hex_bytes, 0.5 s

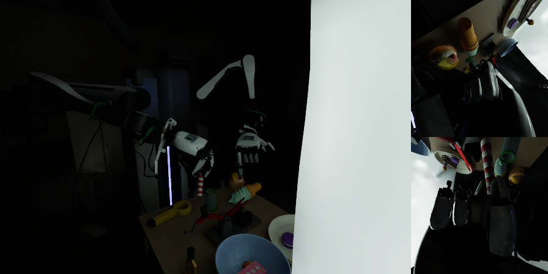R -15 258 555, 49 61 62, -84 12 54, 14, tips 49 87 59, 51 48 65, 27 74 -2, 39 71 -18, 48 69 -36. L 148 322 723, -52 85 -6, -17 -17 -97, 78, tips 29 -132 64, 35 -24 75, 25 -74 9, 40 -72 -4, 57 -69 -15. Camera 411, 0 25 97, 100 0 0

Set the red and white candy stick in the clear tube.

73C7AD8F396C58999EFFF8008008008008008008008008008008008008008008008008008008008008002AD800800800800800800800800800800800800800800800
